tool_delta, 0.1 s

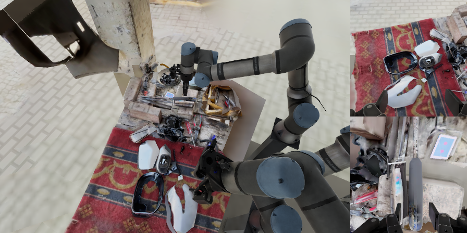R 61 968 771, -1 99 -14, 13 14 98, 47. L 67 639 157, -44 87 21, 44 0 90, 88. Camera 1122, 0 85 52, 100 0 0

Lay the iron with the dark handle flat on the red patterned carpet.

R512510510520499500492
